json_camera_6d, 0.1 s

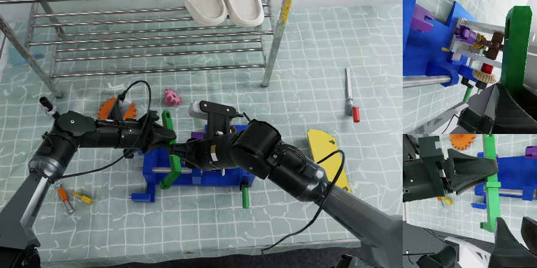R -21 46 687, -45 14 88, 89 15 43, 23. L -76 7 767, 79 5 61, 51 -61 -61, 16. Camera 899, -1 -43 -90
{"right": {"position": [-0.021, 0.046, 0.687], "rotation": [0.073, -0.979, 0.189, 0.892, 0.149, 0.426], "gripper": 0.023}, "left": {"position": [-0.076, 0.007, 0.767], "rotation": [-0.337, -0.793, 0.508, 0.509, -0.607, -0.610], "gripper": 0.016}}

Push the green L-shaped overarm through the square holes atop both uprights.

{"right": {"position": [-0.024, 0.043, 0.688], "rotation": [0.073, -0.980, 0.186, 0.891, 0.148, 0.429], "gripper": 0.024}, "left": {"position": [-0.062, 0.005, 0.752], "rotation": [-0.321, -0.797, 0.511, 0.453, -0.603, -0.657], "gripper": 0.000}}
